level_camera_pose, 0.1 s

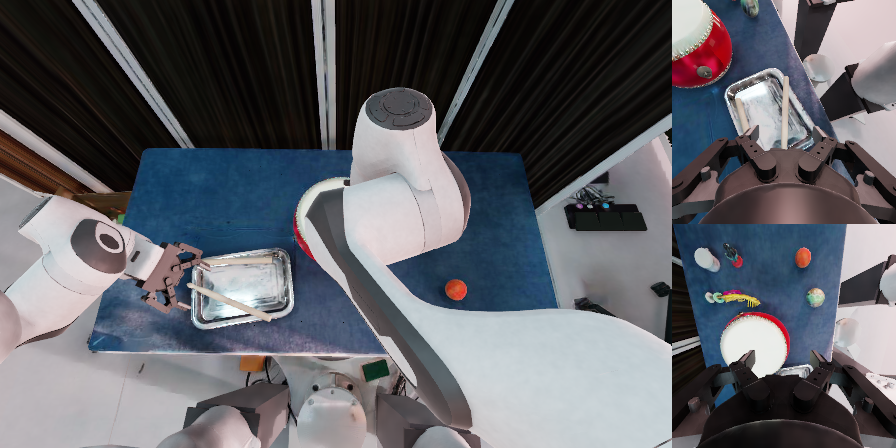R 66 595 239, 0 100 0, -3 0 -100, 85. L -316 753 151, 46 87 -18, -36 -1 -93, 85. Camera 873, 0 93 38, 100 0 0
R517649310500600500497500400085 L421688288546587482464499407085

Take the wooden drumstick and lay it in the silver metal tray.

L422687288546587482464500407085
